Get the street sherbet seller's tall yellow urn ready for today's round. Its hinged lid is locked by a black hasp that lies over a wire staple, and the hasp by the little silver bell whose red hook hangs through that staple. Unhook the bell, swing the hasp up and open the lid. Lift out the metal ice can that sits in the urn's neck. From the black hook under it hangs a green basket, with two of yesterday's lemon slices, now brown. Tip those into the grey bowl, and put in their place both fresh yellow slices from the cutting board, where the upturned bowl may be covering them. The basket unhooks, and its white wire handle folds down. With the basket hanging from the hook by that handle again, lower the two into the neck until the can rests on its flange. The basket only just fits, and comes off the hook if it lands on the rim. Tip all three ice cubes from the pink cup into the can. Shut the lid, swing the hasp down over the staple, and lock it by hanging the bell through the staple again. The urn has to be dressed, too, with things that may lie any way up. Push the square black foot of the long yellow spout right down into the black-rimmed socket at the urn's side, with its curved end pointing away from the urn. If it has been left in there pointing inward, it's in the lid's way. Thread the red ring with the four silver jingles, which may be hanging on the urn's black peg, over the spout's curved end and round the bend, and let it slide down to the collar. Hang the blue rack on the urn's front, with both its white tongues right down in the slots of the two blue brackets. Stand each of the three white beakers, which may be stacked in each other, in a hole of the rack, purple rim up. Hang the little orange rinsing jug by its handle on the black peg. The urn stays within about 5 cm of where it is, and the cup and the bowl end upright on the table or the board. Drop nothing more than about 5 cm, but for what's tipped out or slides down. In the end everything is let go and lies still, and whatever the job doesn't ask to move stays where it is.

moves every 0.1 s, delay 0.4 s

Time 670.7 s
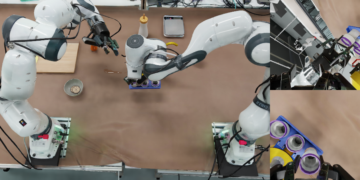C564 R498750387500600503427502432050e609638365 L473707401545505411561571535060e411642372

hold
hold
hold
hold
hold
R501500500501500500490
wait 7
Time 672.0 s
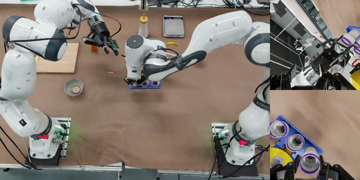C564 R498750387500600504427502432050e609638365 L473707401545505411561571535060e411642372

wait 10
R500501501
R501503501
R501505501
R501506501501500500490
R500510502
R500512501
R499514501
R498511500
R497511500
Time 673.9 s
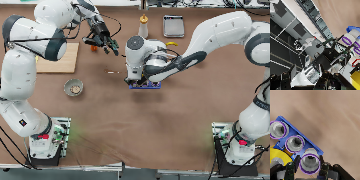C564 R499751387500600505427503432050e609638365 L473707401545505411561571535060e411642372

R496512500
R496514500
R497515500
R497513500
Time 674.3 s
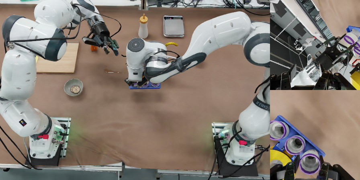C564 R499754388500600506427504432050e609639365 L473707401545505411561571535060e411642372

R497510500
R497508500
R497506500
R497505500
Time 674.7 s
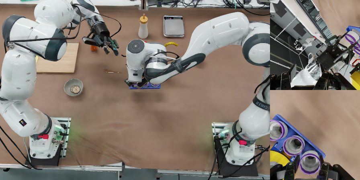C564 R499756388500600506427504432050e608639365 L473707401545505411561571535060e411642372

R497505500
R497505500
R497505500
R497503500
R497502501
R497500501
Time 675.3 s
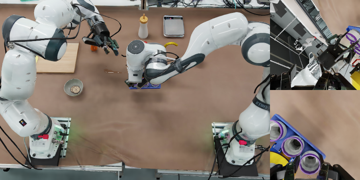C564 R499757388500600506427504432050e608640366 L473707401545505411561571535060e411642372

R497499501
R497499501
R497499501
R497499501
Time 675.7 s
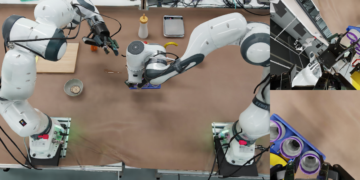C564 R499758388500600505427503432050e607641366 L473707401545505411561571535060e411642372

R497499501
R498499501
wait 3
R500499500500500500514 L494509508507503502500
R500499500500500500513 L487518515514506504500
R500499500500500500513 L481526522521510506500
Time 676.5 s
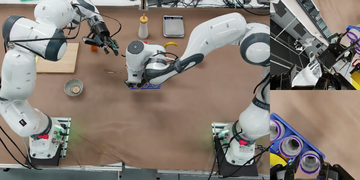C564 R499759388499600505427503432050e607641367 L473707401545505411561571535060e411642372

R500499500500500500510 L477530526525513507500
L477531529527514507500
L477533530527515507500
R501485498 L479532529525515507500
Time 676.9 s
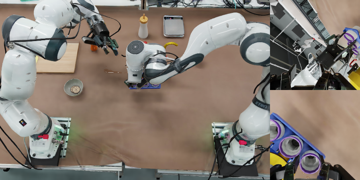C564 R498758388499600505427503432057e607641367 L472709403544511411560570539060e411642372

R501470498 L480531527523514507500
R502463497 L483527523519512507500
R518460497 L484526522518511506500
R535461497 L483525522517511506500
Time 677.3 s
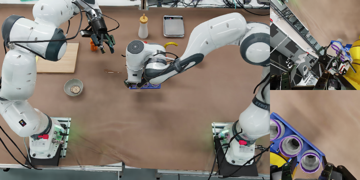C564 R498758388499600505426503432062e607641367 L466717410534536413561562550060e411642371

R547465499 L483523521517511506500
R559472499501499497500 L482521521517511506500
R566479498501499497500 L482519521517511506500
R569484496502499497500 L482518520517511506500
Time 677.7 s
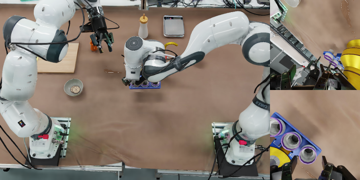C564 R496751387498600504426501433062e609639365 L461724417525554419563554556060e413641370

R555491497502499497500 L486512513513508505500
R556494499504499497500 L486513512512508504500
R556494499503500498500 L484515512513509504500
R560492500503500498500 L481518515515510505500
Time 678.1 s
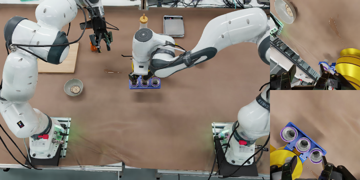C564 R506742387497600501426499433062e618632360 L458731423516568428566547559060e414641368

R554498506506500496500e527482463 L485513510512508504500
R557504506506501495500e540493491 L485512510512508504500
R557503503503500497500 L484513511513508505500
R557499500 L482515514515509505500
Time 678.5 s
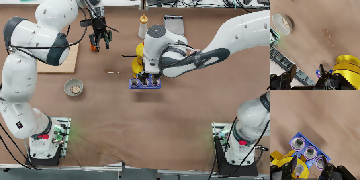C564 R517737385496600499427496432062e626624349 L455735428510577437568541561060e415640366

R541498494496500501500 L485511510512508504500
R540495490495500502500 L485511510512508504509
R543494489495500502500 L484512512513509505509
R550494488496500500500e568520516 L482514515515510505509
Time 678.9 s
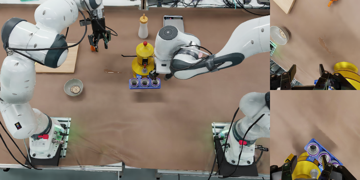C564 R532735388501600507427506432062e635621343 L451740432504585447570535562060e415637363

R540497488497500500500e554517512 L487510511511508504500
R542497487497500501500 L487510511512508504500
R544496487497500501500 L485511513513509505500
R551495488 L483513516515510505500
